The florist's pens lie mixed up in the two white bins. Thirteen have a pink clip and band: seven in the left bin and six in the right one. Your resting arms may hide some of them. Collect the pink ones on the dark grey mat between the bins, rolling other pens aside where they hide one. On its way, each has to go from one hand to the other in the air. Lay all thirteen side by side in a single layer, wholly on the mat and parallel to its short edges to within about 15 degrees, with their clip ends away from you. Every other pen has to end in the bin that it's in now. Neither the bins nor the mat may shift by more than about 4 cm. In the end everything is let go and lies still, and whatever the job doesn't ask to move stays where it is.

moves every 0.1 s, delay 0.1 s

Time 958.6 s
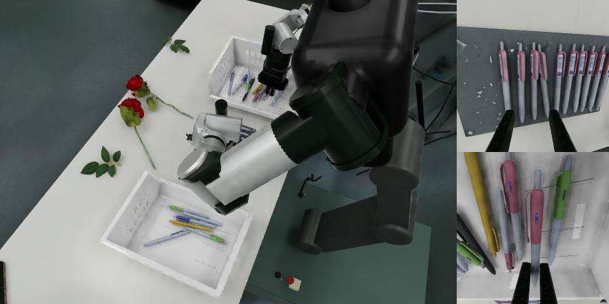C557 R540742479491599485585500448010e597642497 L495738404504596528536473589044e491650329

L502440527530496487500e509496460
L491434521530496492500e510494462
L482433515528494497500e510492465
L481440508523494500500e509492470
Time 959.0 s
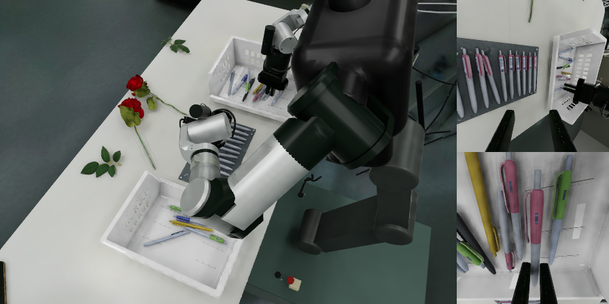C557 R540742479491599485585500448010e597642497 L495712415516573566525432569044e494648314

L483453503517496502500e507493478
L489472500510498501500e505496487
L496490499503499500500e502499495
hold
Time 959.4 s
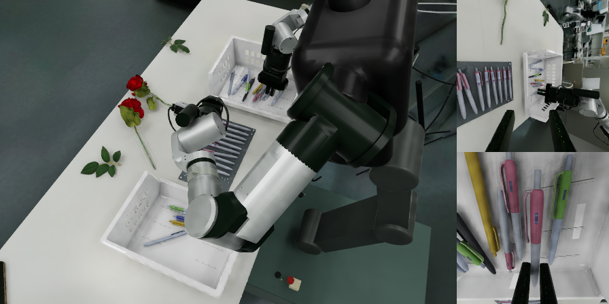C557 R540742479491598485585500448010e597642497 L489695417512558581523419554044e497646306

hold
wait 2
R499500499e500500500
R497499496499498501492e499501500
R494498491498495502492e498503499
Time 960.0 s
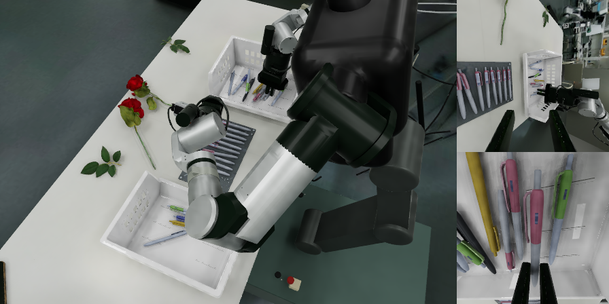C557 R540742479491598485586500448010e597642497 L489695417512558581523419554044e497646306

R490497486496492503492e496505498
R486495483495490503492e494506497
R483494481496489504492e493507497
R480493478495487506492e492508496
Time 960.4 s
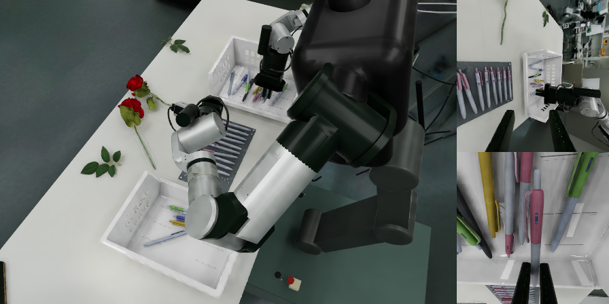C557 R536740473489597479592501460010e595644496 L489695417512558581523419554044e497646306

R479491473493484507492e492509496
R477489472493483508492e490509495
R476487471493482510492e490509495
R475484469493481511492e489510494
